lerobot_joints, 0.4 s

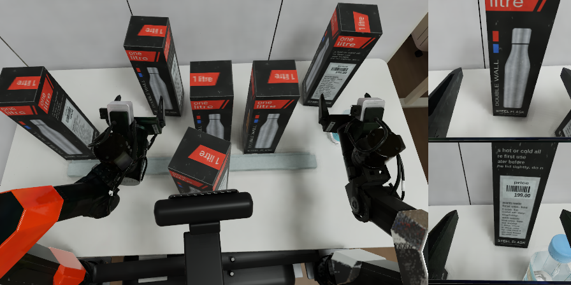R joints 5 75 -25 -52 -6 0, 351 -325 221, 100 -3 -7, -3 -100 0, 94. L joints -47 93 -39 -57 42 2, 358 139 230, 100 -5 -5, -5 -100 0, 94. Camera -2 -32 790, 41 1 -91, -2 -100 -2
{"right_j1.pos": 5.3, "right_j2.pos": 75.3, "right_j3.pos": -24.6, "right_j4.pos": -51.9, "right_j5.pos": -5.9, "right_j6.pos": -0.1, "right_grip.pos": 100, "left_j1.pos": -47.0, "left_j2.pos": 92.6, "left_j3.pos": -38.9, "left_j4.pos": -57.1, "left_j5.pos": 41.6, "left_j6.pos": 1.6, "left_grip.pos": 99}

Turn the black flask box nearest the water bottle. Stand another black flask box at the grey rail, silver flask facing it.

{"right_j1.pos": 3.4, "right_j2.pos": 84.5, "right_j3.pos": -32.5, "right_j4.pos": -53.6, "right_j5.pos": -7.7, "right_j6.pos": 0.1, "right_grip.pos": 100, "left_j1.pos": -43.4, "left_j2.pos": 97.5, "left_j3.pos": -44.5, "left_j4.pos": -55.9, "left_j5.pos": 36.5, "left_j6.pos": 1.7, "left_grip.pos": 100}
